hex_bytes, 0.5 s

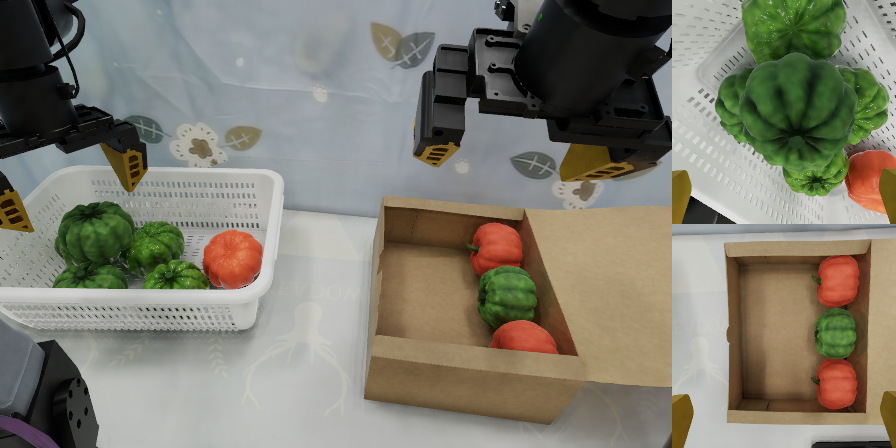R 137 159 262, 2 92 39, 99 2 -11, 93. L -268 266 329, 2 100 -9, 64 5 76, 93. Camera 405, 2 66 75, 100 -3 0

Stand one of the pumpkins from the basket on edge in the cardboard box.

7F17838189507D783E0D27FA7ECA168097F47F2000
